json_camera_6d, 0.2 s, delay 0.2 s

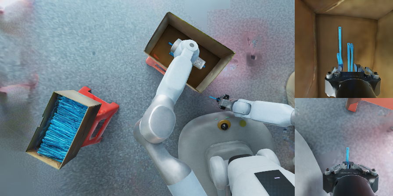R 453 8 1425, -13 -16 98, 29 -95 -12, 6. L 182 -207 1144, 10 -11 99, -55 82 14, 36. Camera 1515, -10 11 -99
{"right": {"position": [0.453, 0.008, 1.425], "rotation": [-0.949, -0.264, -0.172, 0.286, -0.950, -0.121], "gripper": 0.006}, "left": {"position": [0.182, -0.207, 1.144], "rotation": [0.830, 0.557, -0.022, -0.549, 0.823, 0.145], "gripper": 0.036}}

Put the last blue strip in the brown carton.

{"right": {"position": [0.453, 0.006, 1.399], "rotation": [-0.947, -0.262, -0.188, 0.287, -0.950, -0.124], "gripper": 0.000}, "left": {"position": [0.178, -0.205, 1.116], "rotation": [0.830, 0.557, -0.021, -0.548, 0.823, 0.145], "gripper": 0.036}}
